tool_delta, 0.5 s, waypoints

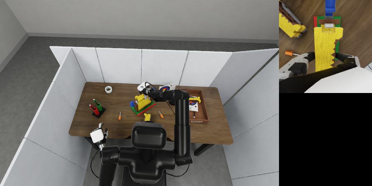R 24 1062 706, 0 100 -1, -60 1 80, 43, tips -6 109 185, -5 171 180, -14 122 115, -33 124 111, -52 127 109. L -286 1122 452, 17 50 85, -43 -74 52, 39, tips 10 112 182, 8 171 178, 17 124 115, 36 124 110, 55 128 108. Camera 1253, -1 82 57, 100 1 0

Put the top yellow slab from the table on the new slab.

R500500506498500500457t500500500i500500500 L500500501501499501507t500501500i500499500
